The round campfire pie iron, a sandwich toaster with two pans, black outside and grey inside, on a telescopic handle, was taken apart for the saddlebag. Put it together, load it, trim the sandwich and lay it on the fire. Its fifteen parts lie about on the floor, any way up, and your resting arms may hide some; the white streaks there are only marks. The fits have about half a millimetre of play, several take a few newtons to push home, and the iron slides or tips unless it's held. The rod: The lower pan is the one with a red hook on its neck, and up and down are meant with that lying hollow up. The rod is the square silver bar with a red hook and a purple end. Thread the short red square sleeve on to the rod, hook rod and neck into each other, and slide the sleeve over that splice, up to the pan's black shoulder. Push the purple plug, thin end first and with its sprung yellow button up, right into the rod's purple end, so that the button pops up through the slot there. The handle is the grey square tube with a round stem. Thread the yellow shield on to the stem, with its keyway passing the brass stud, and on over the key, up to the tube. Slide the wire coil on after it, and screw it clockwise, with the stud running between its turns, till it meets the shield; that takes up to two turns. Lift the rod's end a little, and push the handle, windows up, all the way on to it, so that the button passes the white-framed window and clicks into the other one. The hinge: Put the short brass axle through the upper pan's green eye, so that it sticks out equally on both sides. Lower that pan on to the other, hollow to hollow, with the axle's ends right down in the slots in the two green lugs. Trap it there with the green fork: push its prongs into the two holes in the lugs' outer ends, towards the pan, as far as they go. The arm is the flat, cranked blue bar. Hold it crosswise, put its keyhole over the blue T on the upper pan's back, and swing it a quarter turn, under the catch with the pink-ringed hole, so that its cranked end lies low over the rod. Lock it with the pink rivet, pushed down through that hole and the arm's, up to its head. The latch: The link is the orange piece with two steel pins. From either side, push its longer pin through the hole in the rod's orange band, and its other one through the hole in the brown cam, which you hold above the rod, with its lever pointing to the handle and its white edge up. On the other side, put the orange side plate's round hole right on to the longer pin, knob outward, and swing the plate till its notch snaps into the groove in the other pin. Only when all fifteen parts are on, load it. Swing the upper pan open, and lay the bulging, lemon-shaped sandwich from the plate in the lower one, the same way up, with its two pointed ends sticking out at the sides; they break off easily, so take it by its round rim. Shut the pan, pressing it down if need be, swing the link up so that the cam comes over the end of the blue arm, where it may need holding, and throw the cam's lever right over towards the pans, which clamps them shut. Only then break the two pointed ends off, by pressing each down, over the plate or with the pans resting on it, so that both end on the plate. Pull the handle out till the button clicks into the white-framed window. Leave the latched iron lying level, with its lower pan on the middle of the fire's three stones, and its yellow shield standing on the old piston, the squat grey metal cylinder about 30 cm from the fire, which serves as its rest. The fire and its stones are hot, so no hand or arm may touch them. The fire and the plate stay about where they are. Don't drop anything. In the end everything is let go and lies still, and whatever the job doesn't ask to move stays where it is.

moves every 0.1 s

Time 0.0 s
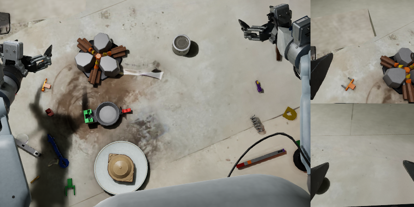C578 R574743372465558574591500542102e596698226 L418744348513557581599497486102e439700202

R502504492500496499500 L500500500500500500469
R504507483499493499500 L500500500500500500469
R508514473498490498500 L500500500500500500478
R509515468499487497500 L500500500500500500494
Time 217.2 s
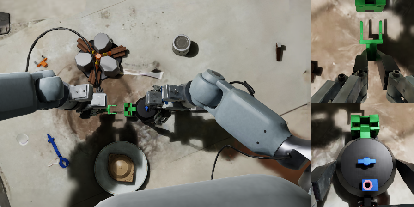C578 R495795307442582497494500600082e597695252 L463791306537593502505500400013e404641276

L507506502
L507506501
L505503501
L504501501
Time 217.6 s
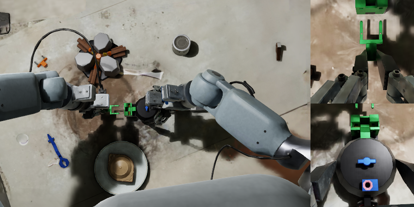C578 R495795307442582497494500600082e597695252 L464793306537593502505500400014e405642276

L503500501
L503500501
L503500501
L503500500
L503500500
L503500500
L503500500
L503500500
L503500500
L502499501
L501499501
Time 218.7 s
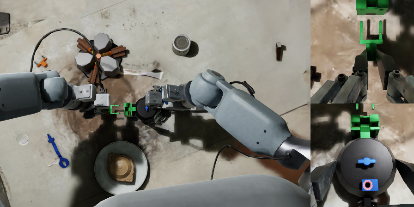C578 R495795307442582497494500600082e597695252 L465793306537593502505500400014e406642277

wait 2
L505499500
L509499499499499500490
L508499499
L506499498
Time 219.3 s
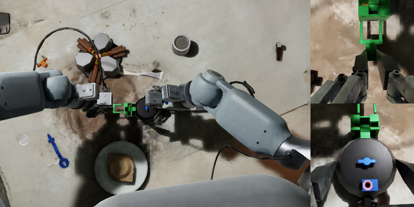C578 R495795307442582497494500600082e597695252 L467793307537593502506500400014e406643277

L505500497
L506500497
L506500498
L505501498
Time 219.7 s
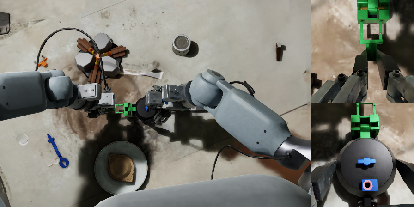C578 R495795307442582497494500600082e597695252 L468793307537593502506499400014e407643278

L506500498
L507500498
L508499498
L508499498
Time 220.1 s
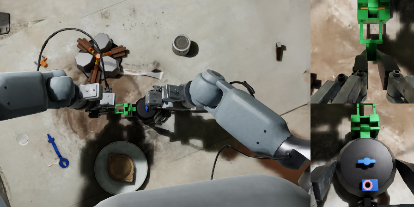C578 R495795307442582497494500600082e597695252 L468793307536593502506499400014e407643278

L508499498
L508499498
L508499498
L508499498
L507498498
L507498498
L507498498
L507498498
L507498498
L507499499
L507499499
L507498498
L503498498
L500498498
L500498498
L497498498
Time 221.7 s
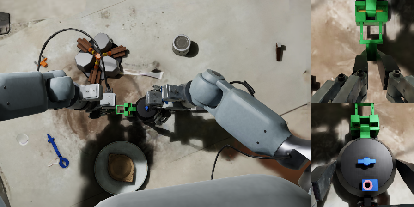C578 R495795307442582497494500600082e597695252 L469793306537593501506499400014e407643278

L492499500
L491499499
L492499500
L492500500
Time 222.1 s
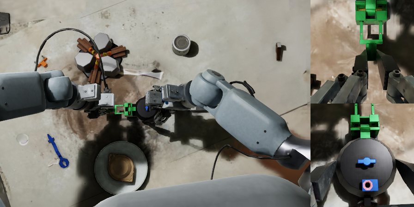C578 R495795307442582497494500600082e597695252 L468792306538592501506499400014e406643277

L494501499
L496501499
L496501500
L496501500
L496501500
L496501500
L496501500
L496501500
L497501500
L497500500
L497500500
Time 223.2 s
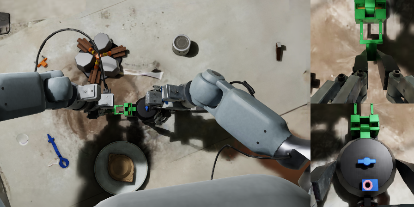C578 R495795307442582497494500600082e597695252 L468792306538593501506499400014e406642277

hold
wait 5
L502501501
L503501501
L504501501
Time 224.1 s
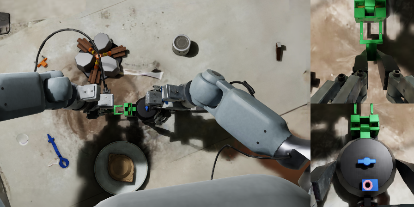C578 R495795307442582497494500600082e597695252 L468792306537593501506499400014e406642277

L505501501
L506501501
L506501501
L506500501
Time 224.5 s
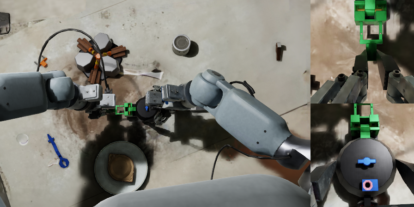C578 R495795307442582497494500600082e597695252 L469793306537593501506499400014e407643278

L507500501
L506500501
L505500500
L504499500
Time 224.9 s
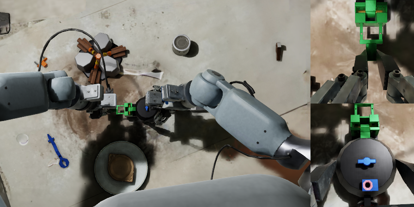C578 R495795307442582497494500600082e597695252 L470793306537593502506499400014e407643278

L504499500
L504500500
L504500500
L504499500
L504499500
L504500500
L504500500
L504499500
L504499500
L504500500
L505500500
L507499500
L506499500
L505499500
L504500500
L504500500
L504499500
L503499500
L503500500
L503500500
L503499500
L503499500
L503500500
L503500500
L503499500
L503499500
L506500500
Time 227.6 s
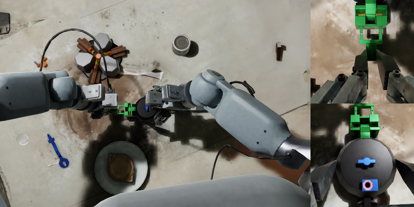C578 R495795307442582497494500600082e597695252 L470793306537593502506499400014e408643278

L509500500
L511500501
L511500500
L508499500
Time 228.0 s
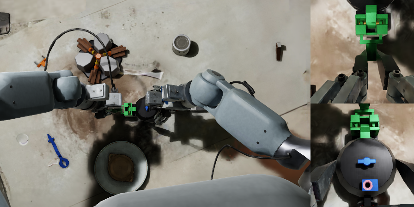C578 R495795307442582497494500600082e597695252 L473793306537593501506499400014e409644279

L507500500
L509500500
L508500500
L504500500
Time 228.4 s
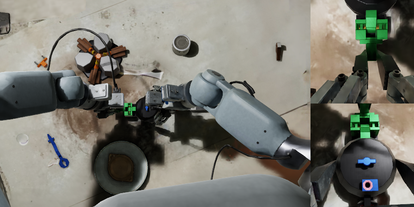C578 R495795307442582497494500600082e597695252 L475793307537593501506499400014e409644279

L504499500
L504499500
L504500500
L504500500
L504499500
L504499500
L504500500
L504500500
L504499500
L504499500
L504500500
L504500500
L502500500
L501500500
R500500500500500500520 L501500500500500500515
R500500500500500500520 L501500500500500500515
R499500500500500501518 L501500500500500500512
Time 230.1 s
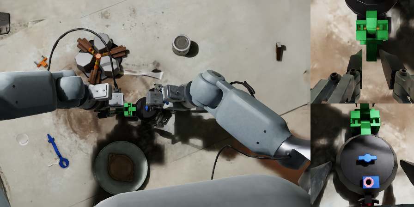C578 R496795307443582497495500600098e597695252 L475793307537593502506499400026e410644279

R497497501500500501506
R498497501
R497497501
R497497501
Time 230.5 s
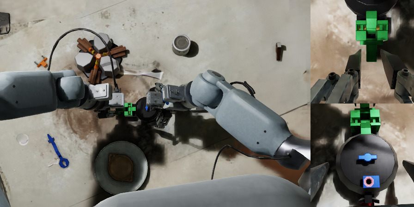C578 R496796307443582497495500600101e598695252 L475793307537593502506499400027e409644279

R497487501 L496490500500500500517
R497478501 L492480500500500500517
R495470502 L488477495500506500511
R495468502 L489479487499511500500
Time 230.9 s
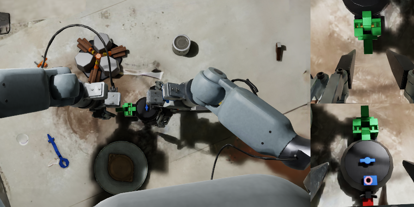C578 R496789307444583497495501600101e601694252 L473786305537593499500499400043e407638279

R500468502 L494487481498515499500
R505470501 L497495478498518499500
R518481502501500501460 L498500478499518500500
R528491501500500500460 L499500481499516500500
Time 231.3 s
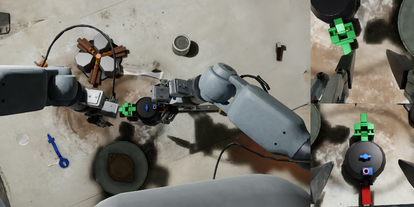C578 R502781307444583497495500600082e607691251 L472784296536592488475497403043e408635281

R525497501500500500460 L498500485498512500500
R523499502501500501462 L498500487499511499500
R527502501500500500475 L496500487499512499500
R532505502500500499487 L496500486499512500500
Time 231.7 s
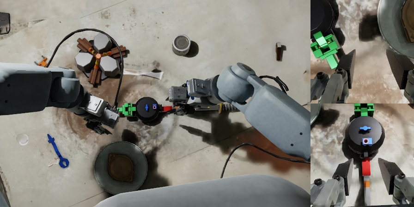C578 R515782308445583497495500600037e614687249 L472784290535592480459496409043e410634283

R531504502 L496500488499513500500
R533505501500500500500 L495499486498513500500
R533505501 L494499488499512501500
R531504501500500499500 L493499488499513500500
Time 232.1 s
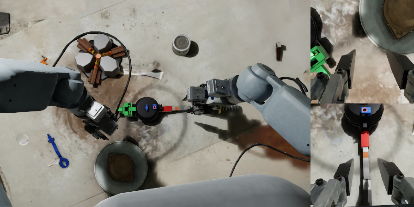C578 R529785309446584497495500600036e620684247 L471783284530591472442494419043e413633286

R533505501 L494498485498514500500
R528504502 L493499487499512500500
R523509502500500499500 L492497486499515500500
R517512501 L489497482498518500500
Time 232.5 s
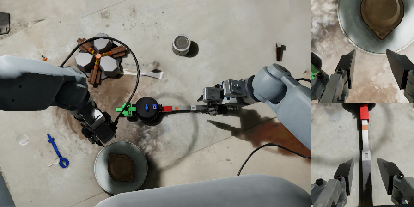C578 R540789309447585497495501600036e623681246 L469783278524590465426493433043e417632288

R508506501 L490496481497519500500
R502501501 L487496481497519501500
R497498501 L487495482497519500500
R497497501 L487495482497519500500
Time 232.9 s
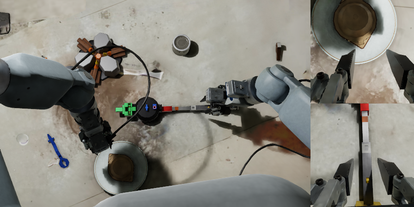C578 R542790309448585497495501600036e623681246 L464781270513589456410491457043e422630291

R497497501 L485497484498519501500
R497497501 L486497484498519501500
R497497501 L485497485497519501500e504502502
R497497501 L485497487497519500500e502503500
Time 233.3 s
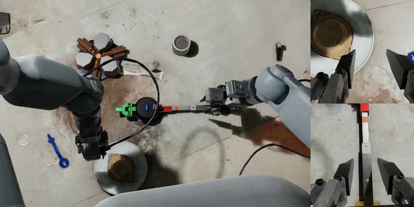C578 R542790309448585497495501600036e623681246 L458780264498588452402489485043e426630293

R498498501 L487498488498518500500
R498499501 L485498488498519501500
L485497488498520501500
L483498490498519501500e500505499
